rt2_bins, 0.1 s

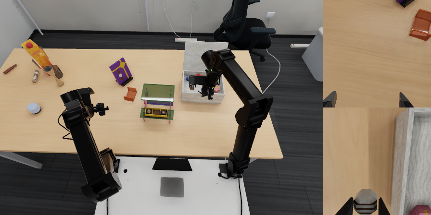R 342 -153 171, -1 15 -99, 100 -3 -1, 22. L 217 380 202, 64 12 -76, 17 -99 -1, 60. Camera -189 31 905, 51 3 -86, 4 -100 -2

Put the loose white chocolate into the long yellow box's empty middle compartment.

0 124 137 127 128 128 128 209 128 128 128 128 128 128 79
